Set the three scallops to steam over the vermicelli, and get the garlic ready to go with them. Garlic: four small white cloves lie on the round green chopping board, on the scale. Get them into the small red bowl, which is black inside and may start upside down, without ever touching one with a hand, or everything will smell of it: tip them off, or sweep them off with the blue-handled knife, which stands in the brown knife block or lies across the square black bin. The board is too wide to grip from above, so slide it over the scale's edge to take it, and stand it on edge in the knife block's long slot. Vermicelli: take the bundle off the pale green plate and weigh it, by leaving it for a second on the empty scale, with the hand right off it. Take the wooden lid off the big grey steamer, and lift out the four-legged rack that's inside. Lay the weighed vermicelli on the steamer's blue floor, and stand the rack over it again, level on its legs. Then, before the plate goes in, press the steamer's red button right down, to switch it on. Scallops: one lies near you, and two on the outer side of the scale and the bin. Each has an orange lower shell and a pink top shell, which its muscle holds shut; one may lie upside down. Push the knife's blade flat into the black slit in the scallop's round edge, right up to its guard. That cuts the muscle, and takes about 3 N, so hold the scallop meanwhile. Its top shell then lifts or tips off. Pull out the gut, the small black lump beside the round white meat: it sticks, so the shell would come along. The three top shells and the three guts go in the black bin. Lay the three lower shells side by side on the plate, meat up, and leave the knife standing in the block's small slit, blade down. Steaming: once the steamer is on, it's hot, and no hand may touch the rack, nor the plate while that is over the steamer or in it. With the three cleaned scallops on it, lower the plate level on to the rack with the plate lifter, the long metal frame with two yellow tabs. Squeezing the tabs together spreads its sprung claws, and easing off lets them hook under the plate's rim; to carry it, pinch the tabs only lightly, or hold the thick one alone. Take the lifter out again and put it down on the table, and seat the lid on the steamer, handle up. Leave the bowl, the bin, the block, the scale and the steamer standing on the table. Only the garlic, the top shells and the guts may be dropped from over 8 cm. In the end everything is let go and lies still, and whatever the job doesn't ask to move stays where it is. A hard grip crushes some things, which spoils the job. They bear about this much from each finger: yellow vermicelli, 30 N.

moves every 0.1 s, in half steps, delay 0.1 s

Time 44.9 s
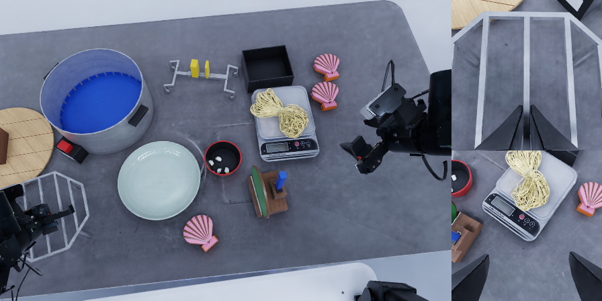C566 R561641321461582542574500567070 L399678291481585549594500535005

L496496502
L498494502
L498496500
L498496500
L498496502
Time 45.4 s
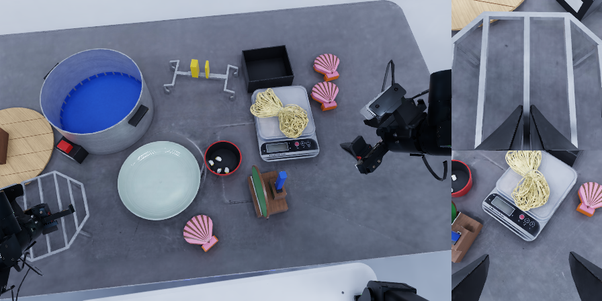C566 R561641321461582542574500567070 L399678291481585550594500535005

L498496502
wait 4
L500498502502500500532
L500498502500500500532
L500472500500500500523
L500448496498500498505
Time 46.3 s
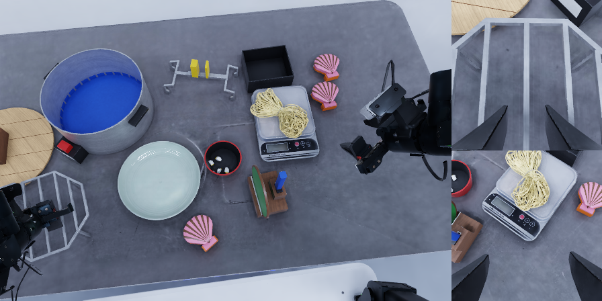C566 R561641321461582542574500567070 L399676292480584551594501535032

L529430511499512506500
L560430522499528512500
L598464542500546520500
L615494554503556528500
L626512563505562533500
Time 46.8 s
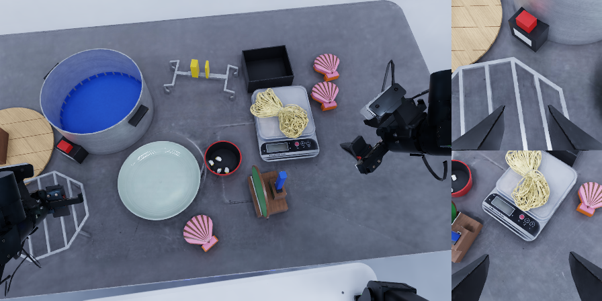C566 R561641321461582542574500567070 L412662299484580558599509514035

L623508569508562535500
L625504573508562535500
L627502576510564535500
L627502576510564535500
L627504574510566537500
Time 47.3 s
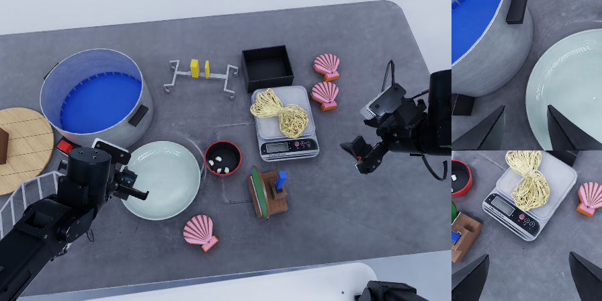C566 R561641321461582542574500567070 L443665315497574567587535465035

L629504574510566537500
L629506572508568535500
L629508570508568535500
L632510566506568535500
L637514556506568535500
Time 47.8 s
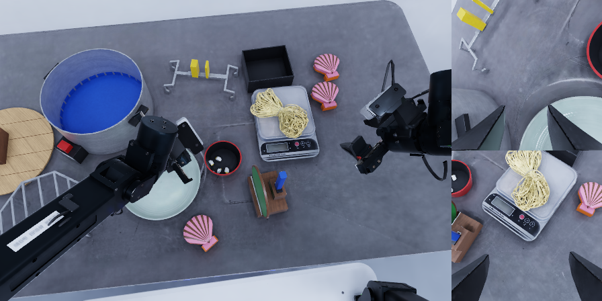C566 R561641321461582542574500567070 L470665332511570570551557435035

L636516548506568537500
L635520534504568537500
L636522524502566536500
L635526512500564536500
L634528506500564536500
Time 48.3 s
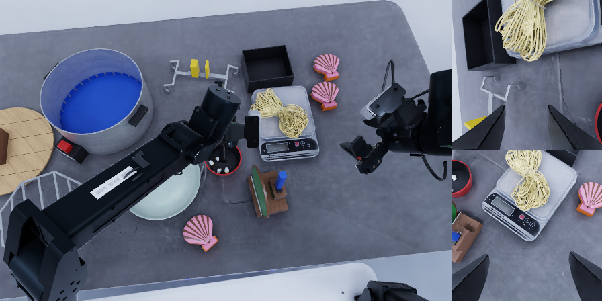C566 R561641321461582542574500567070 L505665346529570565493570429035

L607530499499554530500
L581532494497542526500
L539528494496524518500
L511528489493512509500
L499524492493504505500
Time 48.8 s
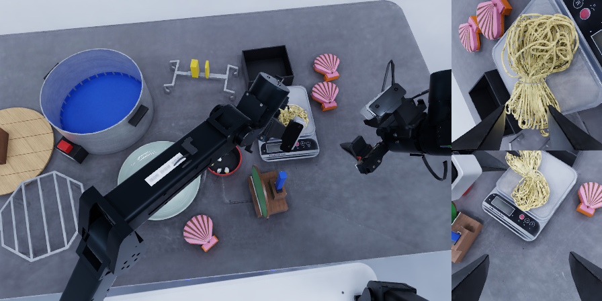C566 R561641321461582542574500567070 L525666348536573557460568439035

L499520494494502501500
L499522494494502501500
L499522494494502503500
L500514496
L500510496
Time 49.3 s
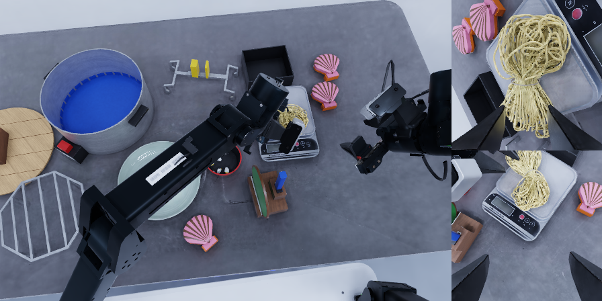C566 R561641321461582542574500567070 L525668348536575555458566438035

L500506498
hold
hold
L511514509500506500511
L522522520500514500511
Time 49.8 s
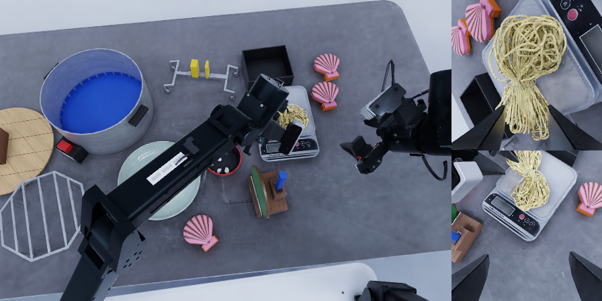C566 R561641321461582542574500567070 L526669348536576554457565437037

L526532525500516500506
L526534525500514500500
L524530523500510500500
L520530520
L509520509
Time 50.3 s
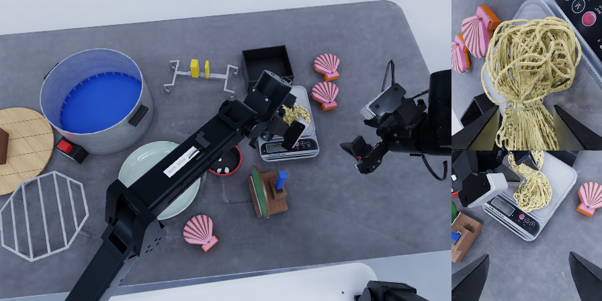C566 R561641321461582542574500567070 L532676354542575551452566442045

L500510502
hold
hold
L498500498500500500495
L500500498500500500495
L498500498498500502490
